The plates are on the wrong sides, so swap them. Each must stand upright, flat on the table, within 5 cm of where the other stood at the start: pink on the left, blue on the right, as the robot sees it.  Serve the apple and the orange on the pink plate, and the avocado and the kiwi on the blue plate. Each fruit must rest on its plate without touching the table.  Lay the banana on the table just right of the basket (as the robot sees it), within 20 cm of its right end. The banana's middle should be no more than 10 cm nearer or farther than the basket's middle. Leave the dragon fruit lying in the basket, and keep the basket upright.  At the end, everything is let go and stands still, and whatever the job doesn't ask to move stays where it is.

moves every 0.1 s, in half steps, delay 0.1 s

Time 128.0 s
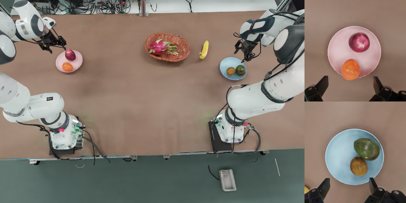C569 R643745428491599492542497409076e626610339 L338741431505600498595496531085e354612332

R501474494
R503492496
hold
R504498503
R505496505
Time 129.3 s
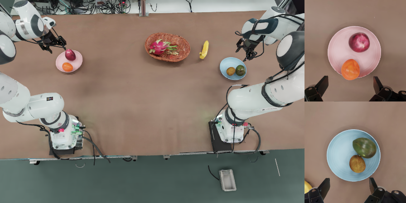C569 R643742426492599493542497409076e625610333 L338741431505600498595496531085e354612332

R501494506
R501494506
R501494506
R501494506
R501496506
R501496506
R499498504
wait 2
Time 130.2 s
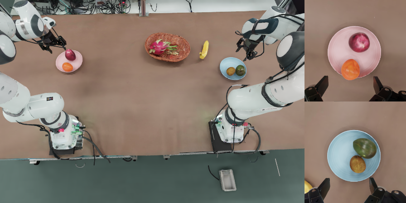C569 R643742427493600494542498409076e625610333 L338741431505600498595496531085e354612332

hold
hold
hold
hold
hold
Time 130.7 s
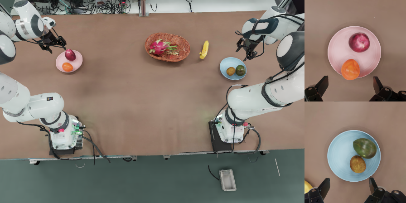C569 R643742427493600494542498409076e625610333 L338741431505600498595496531085e354612332

hold
hold
hold
hold
hold
